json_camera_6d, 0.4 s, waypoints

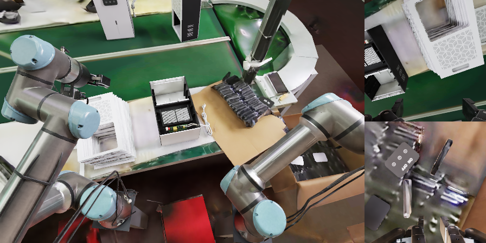R 818 77 1306, -1 50 87, -57 -72 40, 28. L -320 -138 753, 4 4 100, -99 -10 4, 88. Camera 1000, 1 -50 -87
{"right": {"position": [0.818, 0.077, 1.306], "rotation": [-0.821, 0.488, -0.296, -0.570, -0.715, 0.404], "gripper": 0.028}, "left": {"position": [-0.320, -0.138, 0.753], "rotation": [-0.098, 0.994, -0.039, -0.994, -0.097, 0.041], "gripper": 0.088}}

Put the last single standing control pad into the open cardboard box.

{"right": {"position": [0.668, -0.040, 1.202], "rotation": [-0.833, 0.474, -0.286, -0.553, -0.725, 0.410], "gripper": 0.028}, "left": {"position": [-0.320, -0.138, 0.753], "rotation": [-0.098, 0.994, -0.039, -0.994, -0.097, 0.041], "gripper": 0.088}}
